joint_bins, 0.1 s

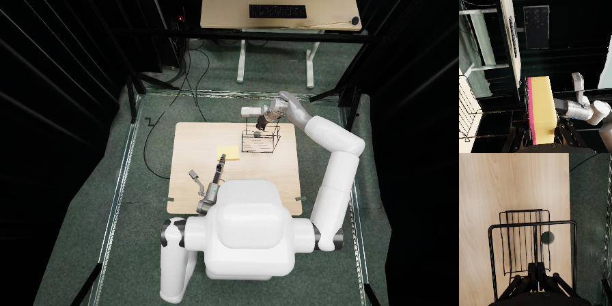R joints 99 21 -124 -64 54 24 48, 540 -79 280, 11 29 -95, 99 -3 10, 4. L joints 44 9 15 -123 -87 -2 -12, 350 95 316, 96 -27 0, 0 0 100, 28. Camera 1 48 1345, 34 2 -94, 1 -100 -1

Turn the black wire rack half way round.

126 128 133 125 137 144 115 0 128 128 128 128 128 128 128 63
